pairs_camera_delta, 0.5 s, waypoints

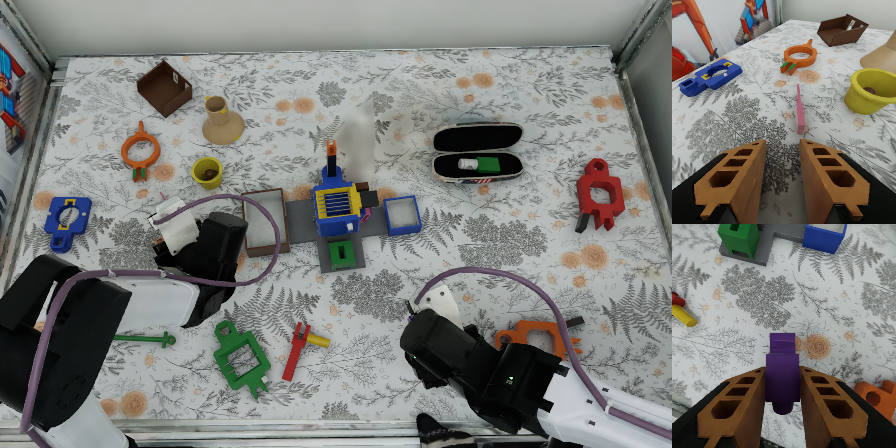R 136 172 783, -18 -5 98, 92 -36 15, 28. L -273 20 900, -55 -38 75, 79 -52 32, 30. Camera 845, -1 -42 -91

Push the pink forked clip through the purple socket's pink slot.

R: position x=+0 y=+0 z=+0 rotation rx=+0.6 ry=+0.0 rz=-0.2 grip=-11 | L: position x=+2 y=-22 z=+10 rotation rx=+2.4 ry=+3.1 rz=+0.7 grip=-1
